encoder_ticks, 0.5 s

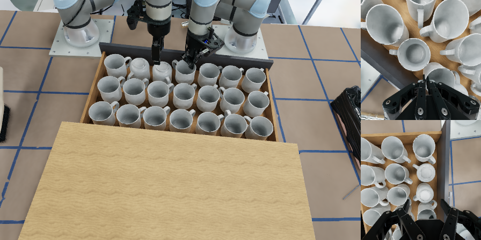R joints 128 -95 120 -116 -90 135, 252 -11 166, 0 -1 -100, -99 12 0, 87. L joints -115 -74 -142 -51 89 -66, 229 119 94, 3 -3 -100, 66 -75 4, 6. Camera 878 14 795, -49 7 -87, 2 100 7
3505,970,3417,727,1019,3580,87,744,1205,428,1469,3059,1293,6

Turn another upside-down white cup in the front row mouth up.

3507,977,3422,715,1020,3584,88,744,1198,423,1482,3059,1293,0
